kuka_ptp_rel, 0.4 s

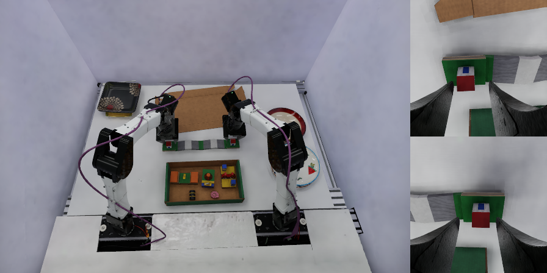R joints 24 116 89 -49 4 22, 373 -142 51, 25 3 -97, 2 -100 -2, 46. L joints -24 114 86 -49 -4 -23, 364 148 49, 24 -3 -97, 1 -100 3, 46. Camera -158 4 953, 51 -2 -86, -3 -100 1

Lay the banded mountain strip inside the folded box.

R: PTP_REL {A1 -0.04, A2 -0.10, A3 -0.14, A4 0.20, A5 -0.15, A6 0.04}
R: GRIP(46.0)
L: PTP_REL {A1 0.06, A2 0.03, A3 -0.09, A4 0.14, A5 0.07, A6 0.48}
L: GRIP(46.1)
